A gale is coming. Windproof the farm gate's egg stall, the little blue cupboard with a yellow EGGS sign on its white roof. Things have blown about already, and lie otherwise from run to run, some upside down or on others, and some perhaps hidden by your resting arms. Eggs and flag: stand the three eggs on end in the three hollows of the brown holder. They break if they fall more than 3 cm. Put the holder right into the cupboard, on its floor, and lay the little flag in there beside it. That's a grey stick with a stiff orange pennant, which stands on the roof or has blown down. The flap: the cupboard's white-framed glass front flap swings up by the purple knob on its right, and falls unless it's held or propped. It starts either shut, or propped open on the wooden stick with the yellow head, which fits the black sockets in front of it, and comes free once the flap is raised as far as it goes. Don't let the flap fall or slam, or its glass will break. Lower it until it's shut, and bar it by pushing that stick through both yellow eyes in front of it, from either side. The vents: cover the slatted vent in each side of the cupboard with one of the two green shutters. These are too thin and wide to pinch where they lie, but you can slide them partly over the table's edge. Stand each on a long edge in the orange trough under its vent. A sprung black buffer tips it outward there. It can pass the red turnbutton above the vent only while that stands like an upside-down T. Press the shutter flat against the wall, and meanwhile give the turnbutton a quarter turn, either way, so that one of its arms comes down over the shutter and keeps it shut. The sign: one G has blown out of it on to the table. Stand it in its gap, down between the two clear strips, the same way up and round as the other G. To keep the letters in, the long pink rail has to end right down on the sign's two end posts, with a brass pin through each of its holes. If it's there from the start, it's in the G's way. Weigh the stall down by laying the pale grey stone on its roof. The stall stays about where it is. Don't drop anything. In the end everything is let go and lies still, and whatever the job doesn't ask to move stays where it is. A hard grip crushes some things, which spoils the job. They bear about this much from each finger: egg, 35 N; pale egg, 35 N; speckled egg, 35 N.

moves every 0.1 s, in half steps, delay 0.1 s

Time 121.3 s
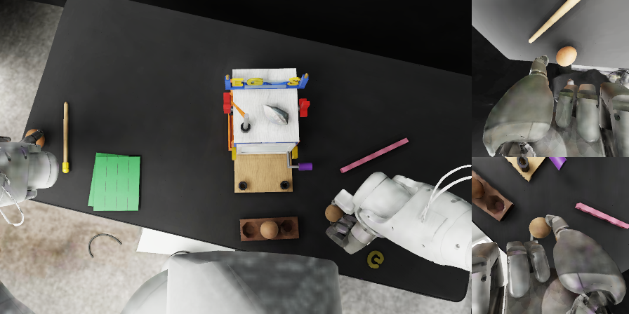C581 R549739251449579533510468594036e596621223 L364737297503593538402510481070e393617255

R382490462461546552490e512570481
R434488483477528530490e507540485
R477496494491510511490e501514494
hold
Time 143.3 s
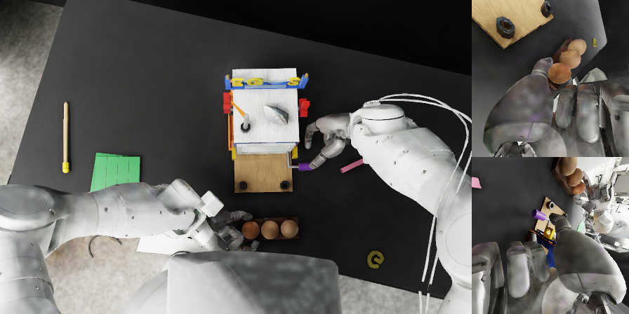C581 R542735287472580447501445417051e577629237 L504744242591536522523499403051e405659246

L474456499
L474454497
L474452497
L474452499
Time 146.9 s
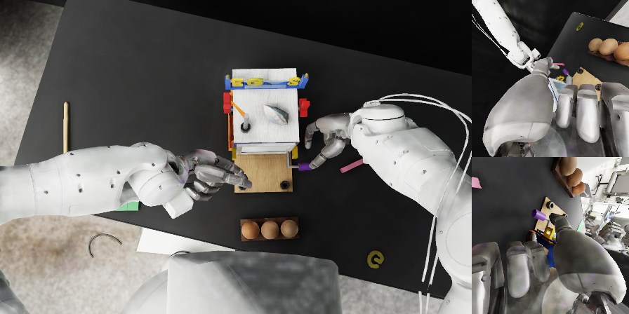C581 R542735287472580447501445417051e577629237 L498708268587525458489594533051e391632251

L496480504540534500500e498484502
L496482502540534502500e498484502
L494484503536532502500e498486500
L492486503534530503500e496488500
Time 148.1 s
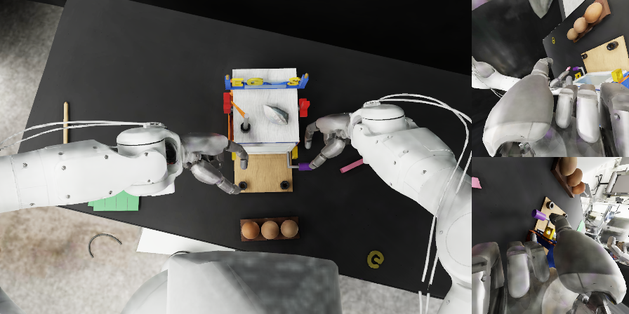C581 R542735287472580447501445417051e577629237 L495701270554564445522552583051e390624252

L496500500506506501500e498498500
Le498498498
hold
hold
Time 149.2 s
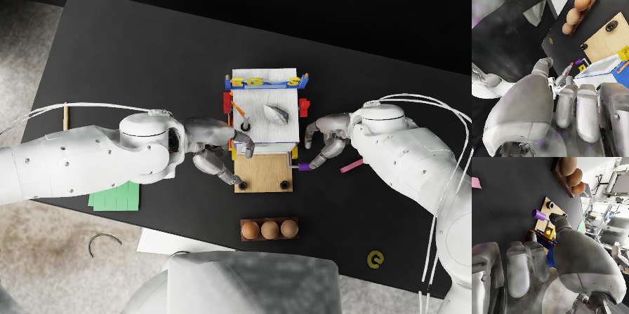C581 R542735287472580447501445417052e577629237 L497697277549572450538535586051e392623254

L523456564546548493500e533486529
L518456560544550498500e537482528
L510460559543552504500e537480528
L502462554537548510500e537478524
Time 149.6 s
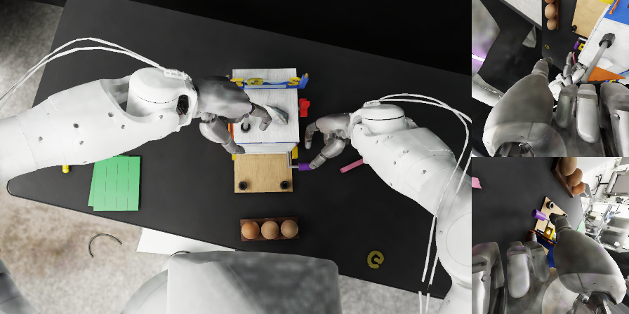C581 R542735287472580447501445417052e577629237 L501688291534585461569505572051e399619260

L495466549531540513500e532478521
L490472543526532513500e528480515
L491478531517524512500e521486512
L496486519509514507500e513492507
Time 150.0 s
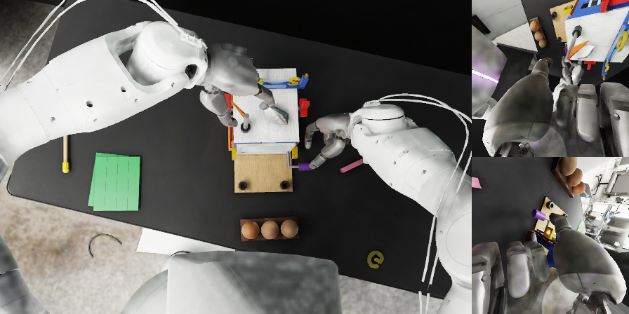C581 R542735287472580447501445417052e577629237 L499682301516595474587499550051e405615264

L499496506e504496504
hold
hold
hold
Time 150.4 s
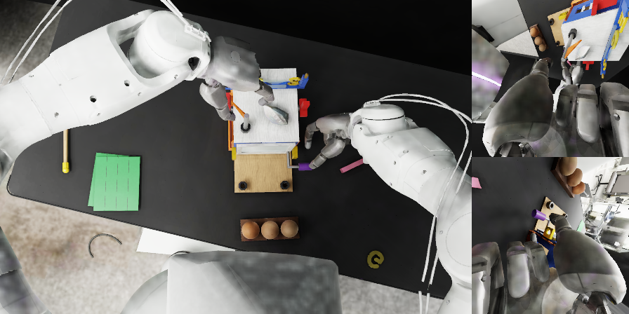C581 R542735287472580447501445417052e577629237 L499681302513596475589500546051e407615265

hold
L502510500502500500477
L504522496502500500477
L503528494500500500493
L504528496
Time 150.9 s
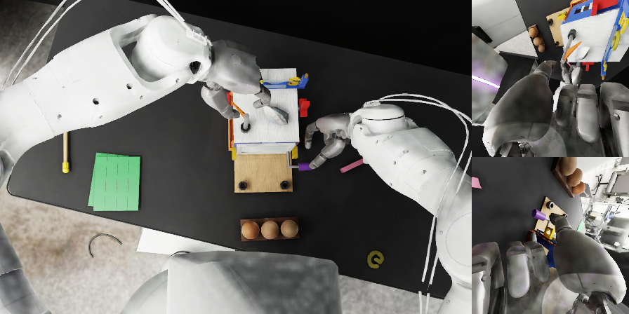C581 R542735287472580447501445417052e577629237 L499683302513596476589500546029e407615265

L504528496
L503528494
L502518496
L502516498
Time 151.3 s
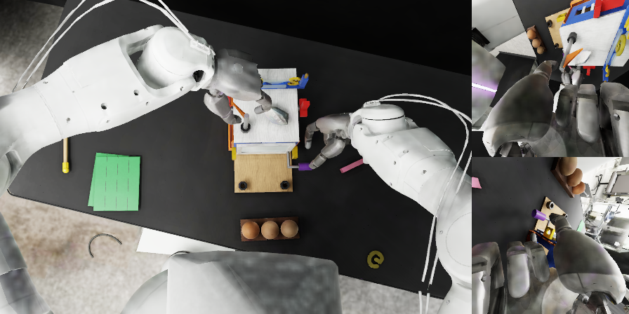C581 R542735287472580447501445417052e577629237 L500689301513596476589500546029e408618265

L502520498
L502512498500500500470
L500502500500500500470
L500500500500498500494
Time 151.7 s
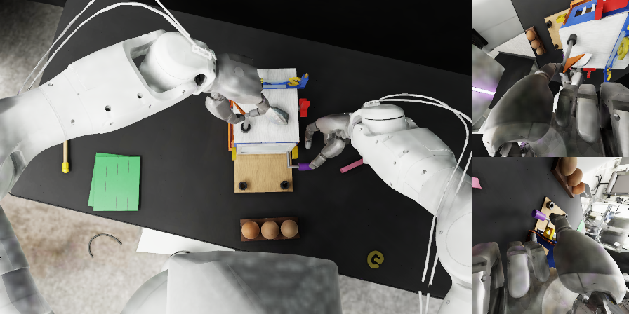C581 R542735287472580447501445417052e577629237 L500692300513596476589500546008e409619266

L500500500500498500494
L500500500500500500494
L500472500
L500444500
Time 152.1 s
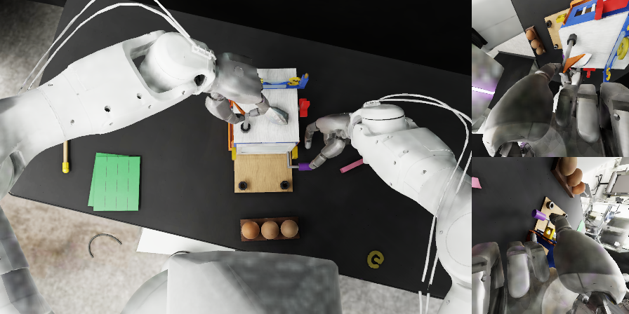C581 R542735287472580447501445417052e577629237 L500691300513596476588500547008e409618265

L498436502
L498438500
L500466500
L500492500e502486500
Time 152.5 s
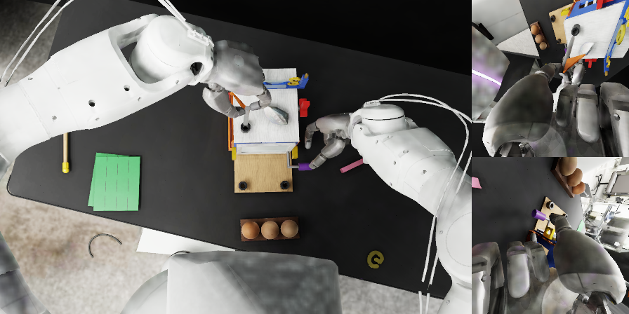C581 R542735287472580447501445417052e577629237 L500678300513596476589499547008e406614264

Le502490502
hold
hold
hold
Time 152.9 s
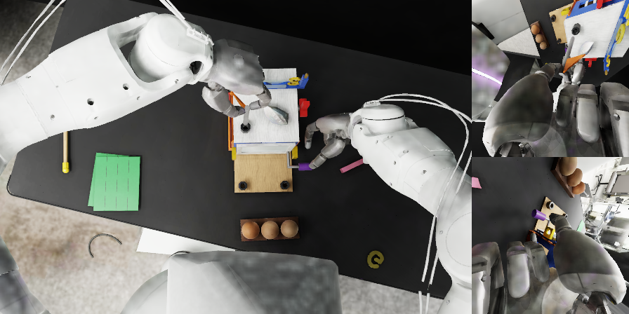C581 R542735287472580447501445417052e577629237 L500678300513596476589499547008e406612264

hold
hold
R498504496500502502489
R495510492500502502489
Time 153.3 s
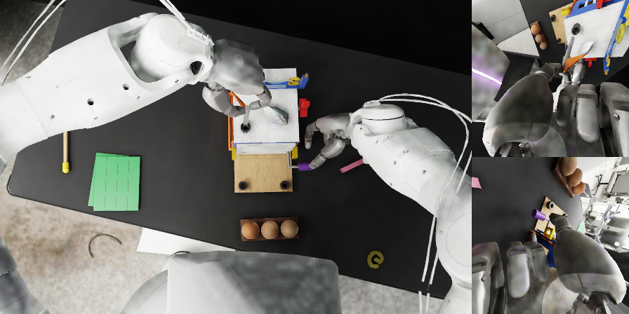C581 R542735287471580447501445417050e577629237 L500678300513596476588499547008e406612264

R495514492
R495514492
R495512492
R495510492
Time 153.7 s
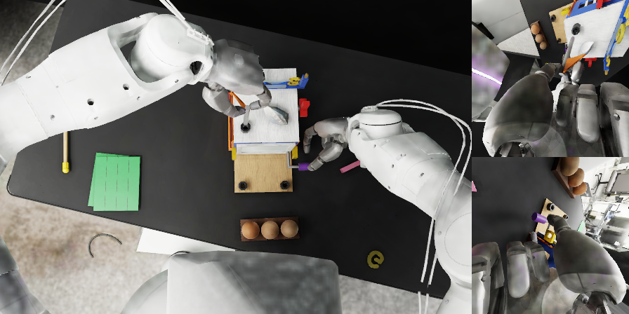C581 R541738285470579447501445417043e578630237 L500678300513596476588499547008e406612264

R495510494
R497510494
R498506496
R498506496
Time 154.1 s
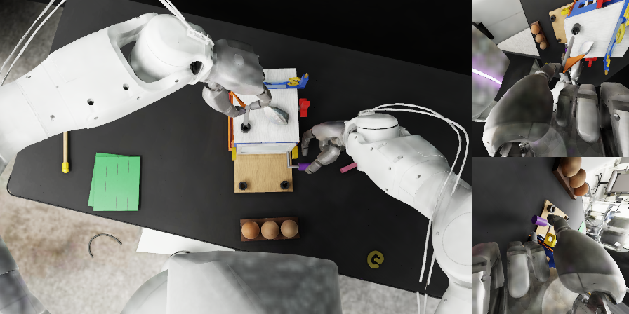C581 R540740284470579447501445417043e577631237 L500678300513596476588499547008e406612264

R498508496
R498506496
R498506496
R498506496
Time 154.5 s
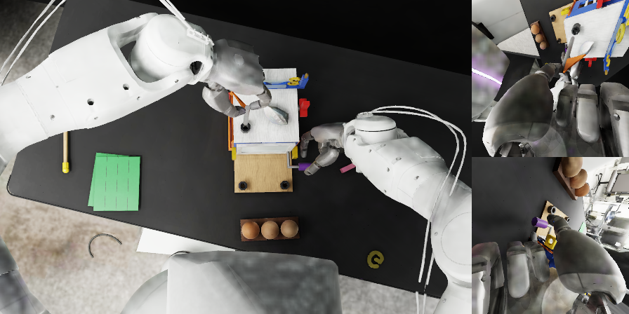C581 R540741283470579447501445417043e577632237 L500678300513596476588499547008e406612264

R500506496
R500506496
R498506496
R498506496
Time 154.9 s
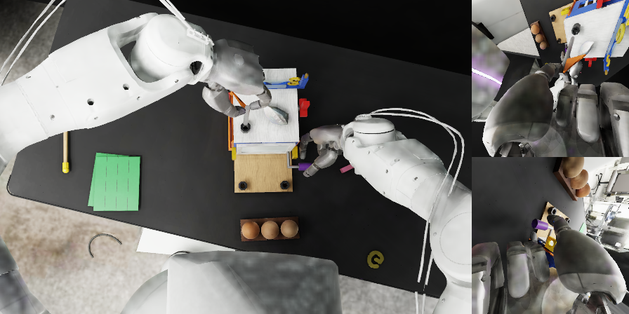C581 R540742282470579447501445417043e577633237 L500678300513596476588499547008e406612264

R498506496
R498506498
R500506498
R500504498
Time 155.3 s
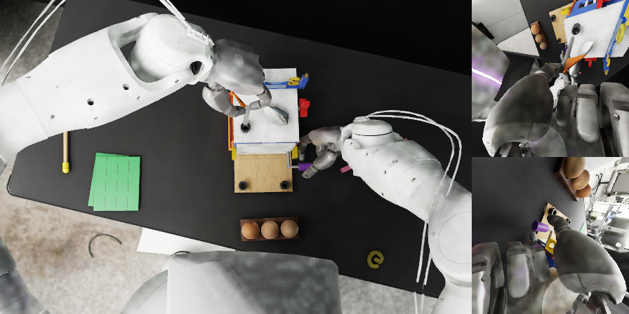C581 R539743281470579447501445417043e577633237 L500678300513596476588499547008e406612264

R500502498502500500466
R500502498502500500466
R500500502500500500492
R500500502500500500494
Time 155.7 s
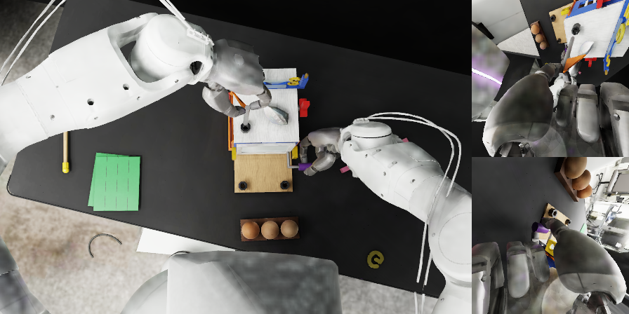C581 R539744281470580447501445416016e577634237 L500678300513596476588499547008e406612264

R502500500500500500494
R502500500500500500494
R500500500
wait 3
R500488484500498498490
R503478468
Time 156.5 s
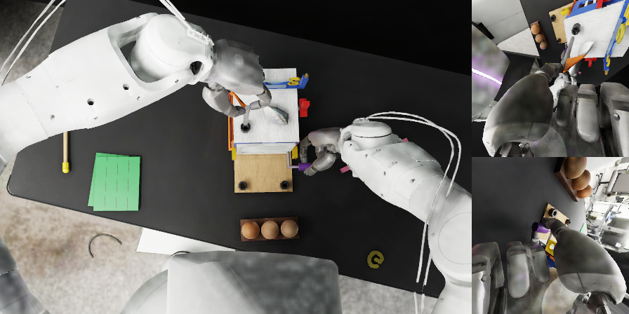C581 R539743280470579447501445417016e578633237 L500678300513596476588499547008e406612264

R503472468
R501468470
R501466472
R502462476
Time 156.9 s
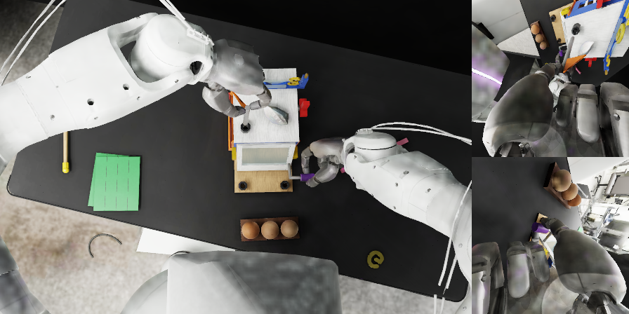C581 R539737273471580447501445417016e583625234 L500678300513596476588499547008e406612264

R502460480
R502458484
R501456490
R501456492
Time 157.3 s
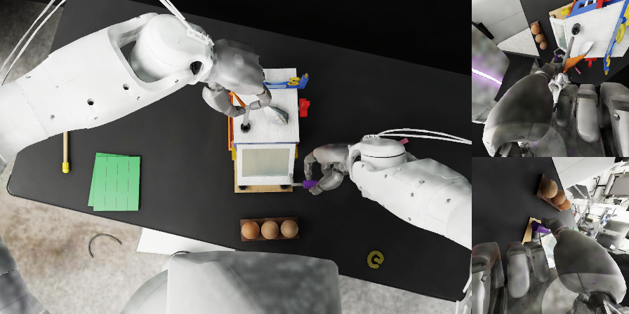C581 R539729268471580447502445417016e587617231 L500678300513596476588499547008e406612264

R500454498
R500454502
R501454508
R501454512
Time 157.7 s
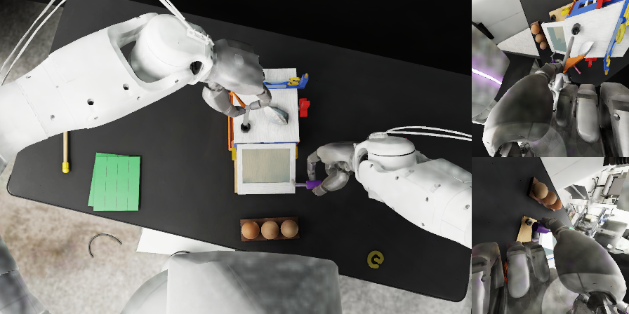C581 R539719268471580447502445417016e588610228 L500678300513596476588499547008e406612264

R500456516
R500458520
R498460524
R499462528
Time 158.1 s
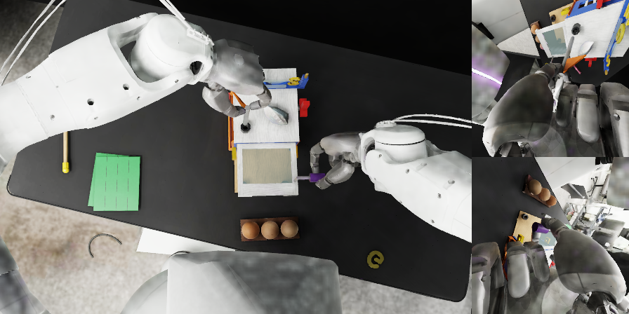C581 R539710271471580447501445417016e588605226 L500678300513596476588499547008e406612264

R499466532
R499470534
R499478530
R499486526
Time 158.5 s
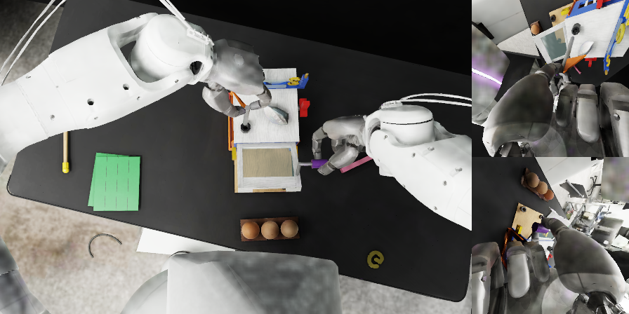C581 R539703278471580447501445417016e586602227 L500678300513596476588499547008e406612264

R498490520
R498492516
R500494516
R500494516
